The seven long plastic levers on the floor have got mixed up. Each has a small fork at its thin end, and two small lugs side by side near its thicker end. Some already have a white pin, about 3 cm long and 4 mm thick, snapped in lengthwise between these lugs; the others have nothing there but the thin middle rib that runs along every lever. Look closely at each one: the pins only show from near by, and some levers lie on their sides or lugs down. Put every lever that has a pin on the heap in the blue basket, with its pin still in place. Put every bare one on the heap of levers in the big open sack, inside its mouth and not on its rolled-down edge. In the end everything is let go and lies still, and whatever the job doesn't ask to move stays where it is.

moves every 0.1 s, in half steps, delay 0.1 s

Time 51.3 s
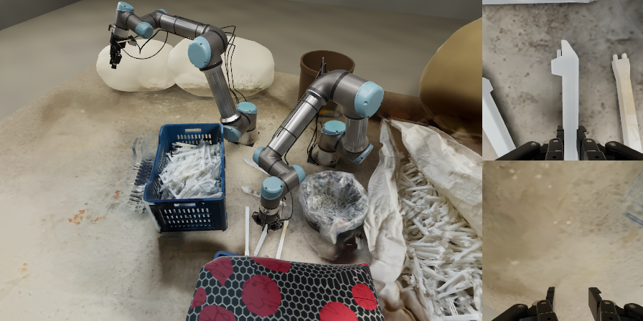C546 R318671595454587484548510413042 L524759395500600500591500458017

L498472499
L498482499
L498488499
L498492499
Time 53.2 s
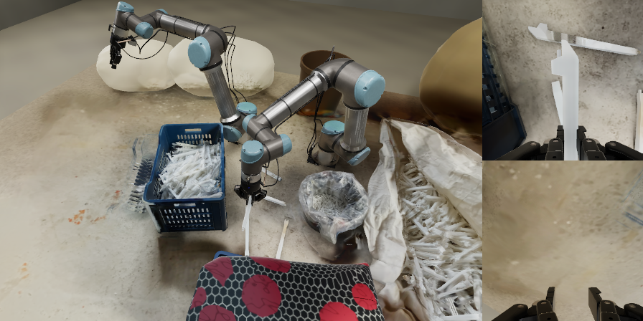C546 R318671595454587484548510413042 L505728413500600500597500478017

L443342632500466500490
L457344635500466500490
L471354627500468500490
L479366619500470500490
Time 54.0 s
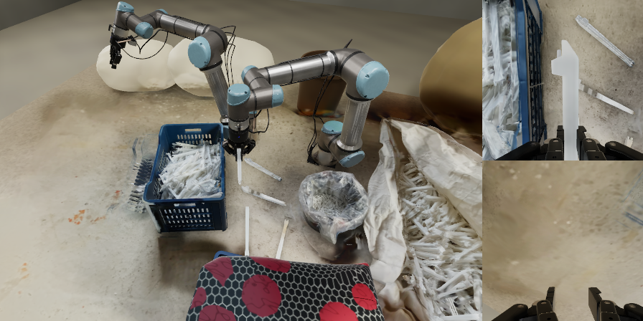C546 R318671595454587484548510413042 L495694442500600500600500504017

L501488510
L501494504
hold
hold
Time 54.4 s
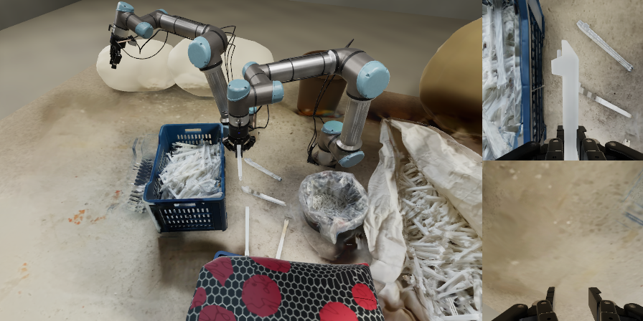C546 R318671595454587484548510413042 L494692444500600500600500505017

hold
L482502501
L430510502
L359526508
L283552517
L223582531
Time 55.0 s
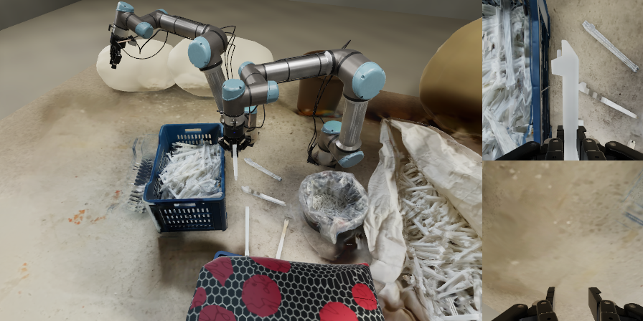C546 R318671595454587484548510413042 L487692444500600500600500505017

L270574529
L255598543500498500490
L260614554
L314596546
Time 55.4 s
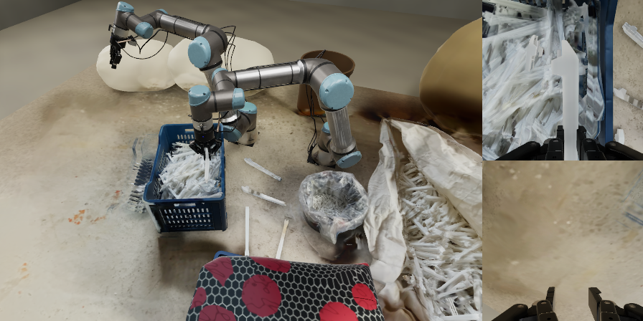C546 R318671595454587484548510413042 L457701448500600500600500506017

L327600549
L368584542
L409562530
L443542519
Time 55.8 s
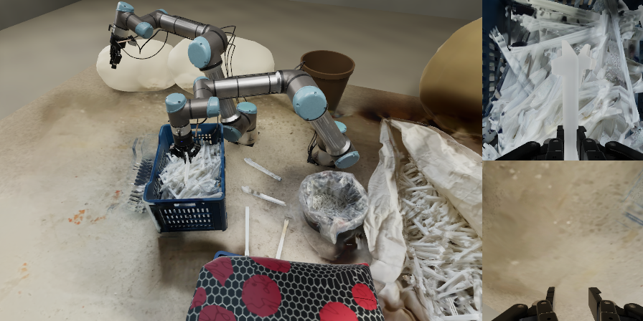C546 R318671595454587484548510413042 L436712453500600500600500506017

L470526510
L485516504
L494510502
hold
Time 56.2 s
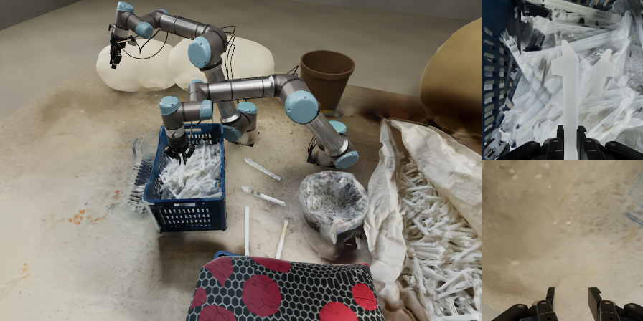C546 R318671595454587484548510413042 L430716455500600500600500506017

hold
L506496498
L506496498
L506496498
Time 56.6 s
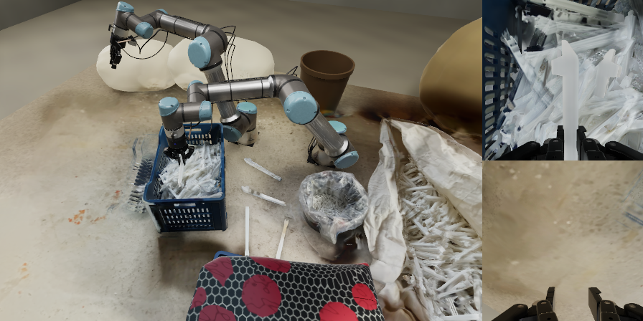C546 R318671595454587484548510413042 L430717456500600500600500506017

L504494499
L501494498
L502496499
L500498500
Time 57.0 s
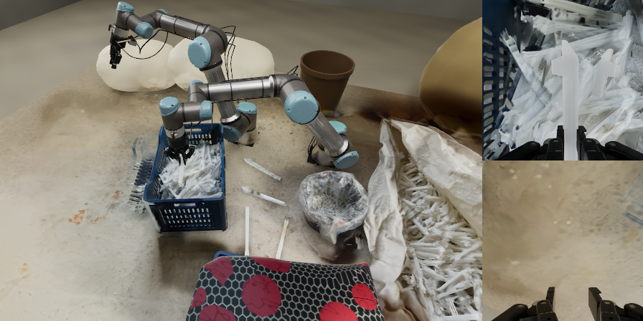C546 R318671595454587484548510413042 L430716455500600500600500506017

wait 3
L498512501
L498520501
L498522501
L500526500
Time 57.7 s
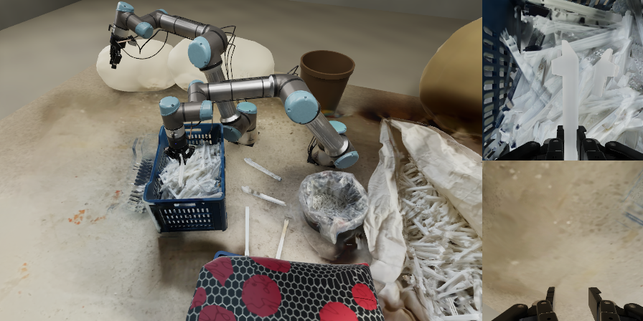C546 R318671595454587484548510413042 L430716455500600500600500506017

L500526500
L500526500
L500526500
L500526500
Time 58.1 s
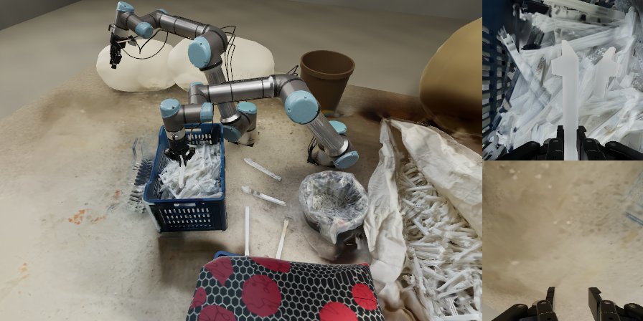C546 R318671595454587484548510413042 L430719455500600500600500506017

L500528500
L500522500499498498514
L500518500499498498513
L500512500500498500513
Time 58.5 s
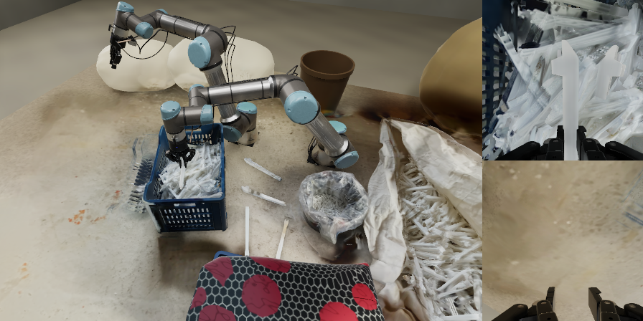C546 R318671595454587484548510413042 L430721455500600500600500506017

L500510500500500500513
L501508502500500500507
L501506502
hold
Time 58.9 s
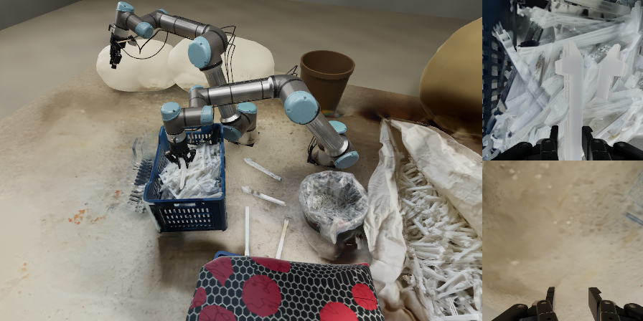C546 R318671595454587484548510413042 L430722455500600500600500507030

hold
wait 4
L499486498
L499474498
L499462498500500500511
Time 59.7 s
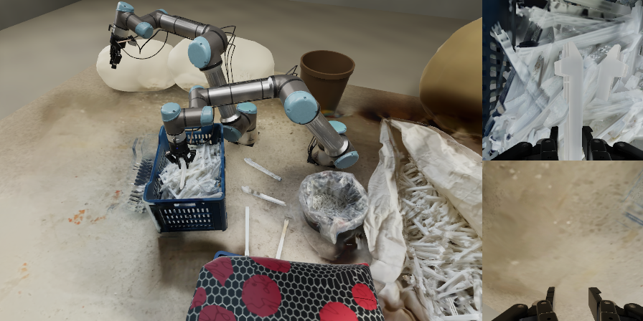C546 R318671595454587484548510413042 L431722455500600500600500507030

L498454499500500500511
L499460498500500500511
L499470498500500500511
L500480500
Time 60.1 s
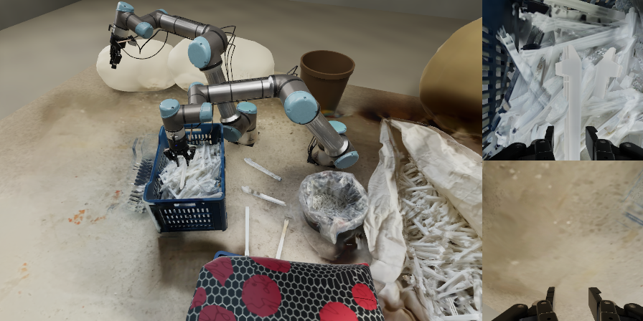C546 R318671595454587484548510413042 L430718455500600500600500507040

L500488500
L499494498
L499496498
L499496498
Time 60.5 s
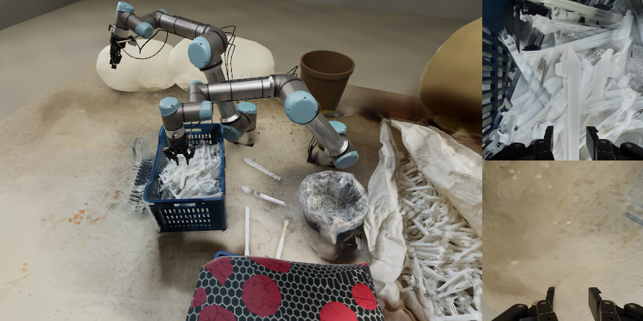C546 R318671595454587484548510413042 L431717455501600500600499507041

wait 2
L517488485
L564460452501498502500
L639422406501494502500
L727388365501492502500
